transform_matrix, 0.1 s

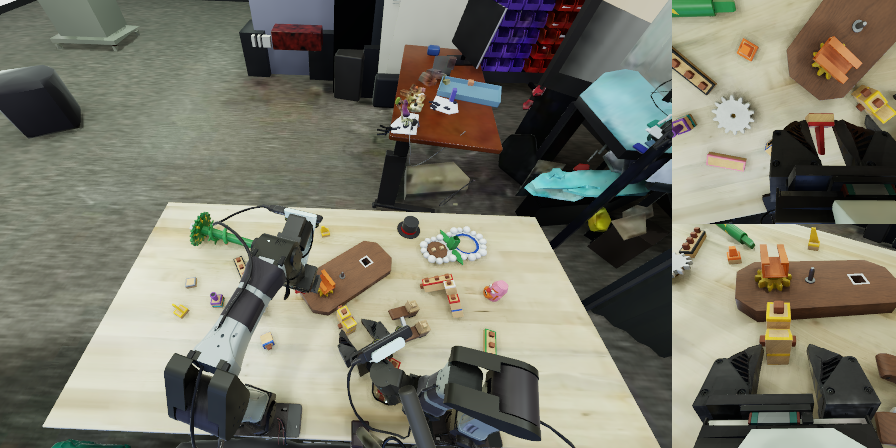R 229 17 33, 83 45 -32, 50 -86 7, 57. L 295 169 166, 25 -7 -97, -26 -97 1, 31. Camera -58 76 865, 63 1 -78, 4 -100 2
right matrix: 0.242 0.498 0.833 0.229 0.217 -0.864 0.454 0.017 0.946 0.071 -0.317 0.033; gripper: 0.057
left matrix: 0.934 -0.260 0.246 0.295 -0.250 -0.966 -0.072 0.169 0.257 0.005 -0.967 0.166; gripper: 0.031

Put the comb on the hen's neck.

right matrix: 0.224 0.513 0.829 0.217 0.150 -0.858 0.491 0.017 0.963 0.015 -0.269 0.071; gripper: 0.058
left matrix: 0.933 -0.260 0.248 0.295 -0.250 -0.966 -0.072 0.169 0.258 0.006 -0.966 0.166; gripper: 0.000
